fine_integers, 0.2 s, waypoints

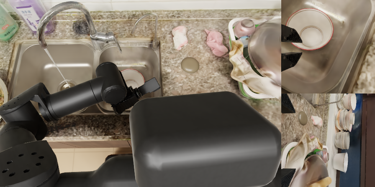R 231 -346 203, 95 14 -29, 16 -99 3, 108. L 354 87 -46, 38 -8 -92, -83 -47 -30, 23. Camera 57 59 828, 33 -1 -94, -2 -100 0
23131,-34634,20332,-24597,-2197,-18225,10800,35390,8665,-4603,-25245,15455,-5637,2298

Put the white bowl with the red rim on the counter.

23154,-34672,20379,-24603,-2190,-18218,10800,37322,7676,-10649,-25269,15465,-5585,3760
